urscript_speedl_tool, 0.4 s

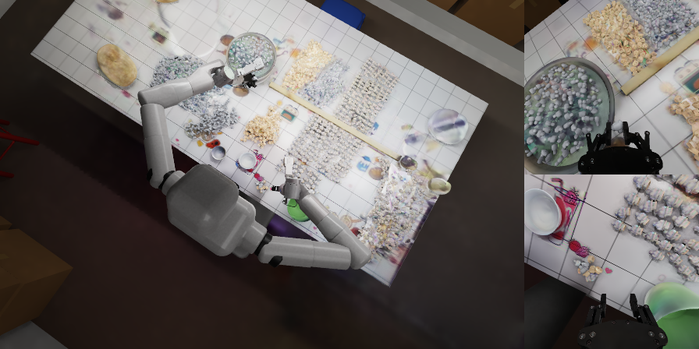R 84 1183 80, -13 99 7, 98 14 -11, 40. L -46 1161 660, 50 76 42, 40 22 -89, 20. Camera 1303, 0 99 13, 100 0 0

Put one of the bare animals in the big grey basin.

speedl(in_tool([0.026, -0.082, 0.088, -0.16, -0.03, 0.22]), a=5) # right
rq_move(107) # right
speedl(in_tool([0.025, -0.136, 0.048, 0.20, 0.07, -0.34]), a=5) # left
rq_move(255) # left
